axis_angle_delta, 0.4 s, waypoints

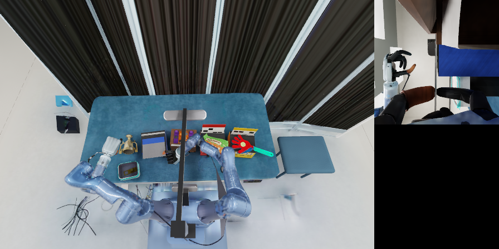R 363 156 113, 20 98 0, 0 0 -100, 0, tips 5 105 99, -7 110 128, -13 79 74, -29 84 66, -47 88 59. L 377 417 210, 24 -8 -97, 91 -33 25, 39, tips -1 98 118, 14 134 135, 23 76 91, 36 81 75, 55 88 71. Camera -86 -26 1383, 46 1 -89, -1 -100 -2

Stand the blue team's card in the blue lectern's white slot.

right position: 1.2 -3.2 6.0; rotation: 0.39 -0.90 -0.20 7.8
left position: -2.0 -5.9 0.4; rotation: 0.54 -0.67 -0.51 32.7; gripper: 3.7; thumb: 0.0 0.0 0.0; index: 0.0 0.0 0.0
